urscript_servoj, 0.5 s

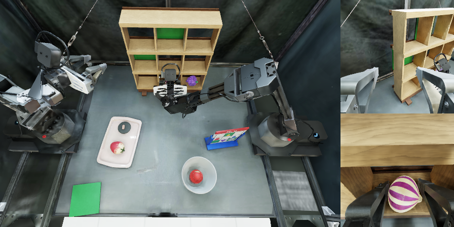R joints -8 40 4 -81 68 131, 266 -12 58, 93 3 -38, 4 -100 2, 41. L joints -23 -43 56 82 79 -103, 140 236 309, 83 -53 -18, -53 -85 1, 60. Camera -259 -7 723, 46 -1 -89, 1 -100 2
servoj([-0.1352, 0.7013, 0.0641, -1.4111, 1.1793, 2.2810]) # right
rq_move(81) # right
servoj([-0.4082, -0.7446, 0.9806, 1.4357, 1.3858, -1.7950]) # left
rq_move(1) # left

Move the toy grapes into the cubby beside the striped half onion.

servoj([-0.0108, 0.6542, 0.0987, -1.3305, 1.2662, 2.2989]) # right
rq_move(95) # right
servoj([-0.3475, -0.5479, 0.8991, 1.4341, 1.3617, -1.8911]) # left
rq_move(0) # left
